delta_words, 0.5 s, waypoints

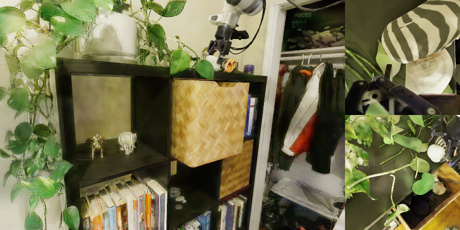R 197 -98 903, -26 96 10, 34 19 -92, 88. Camera 319, 1 18 98, 100 -3 0

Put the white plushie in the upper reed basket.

R left 2 down 15 near 5 cw 1 close 53
